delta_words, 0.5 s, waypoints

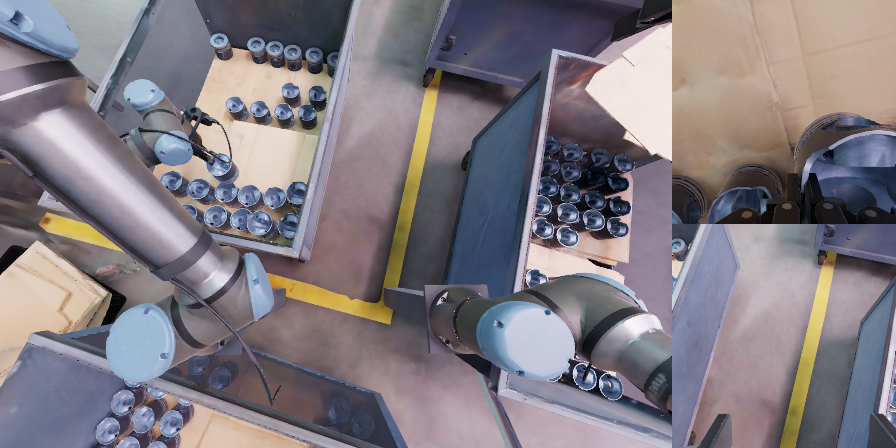R 370 217 278, -1 89 46, 100 2 -1, 87. L -449 775 409, 0 100 0, 91 0 -41, 7. Camera 961, 0 97 22, 100 0 0

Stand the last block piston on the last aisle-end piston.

R open 1 L right 132 down 10 near 82 ccw 15 close 7
